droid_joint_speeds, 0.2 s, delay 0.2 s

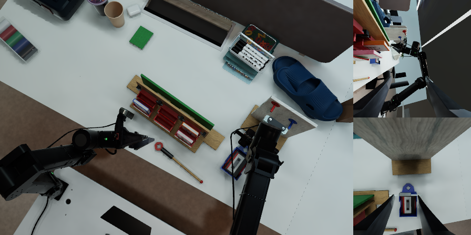R joints 8 115 108 -60 8 16, 478 -256 139, 38 -7 -92, -16 -99 1, 46. L joints -21 91 23 84 40 -98, 306 65 208, 47 -86 20, -10 17 98, 72. Camera 248 -73 1126, 17 10 -98, 48 -87 0

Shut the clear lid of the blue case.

[-0.01, 0.02, -0.03, 0.05, 0.00, -0.01, 0.88, 0.00, 0.00, 0.00, 0.00, 0.00, 0.00, 0.17]
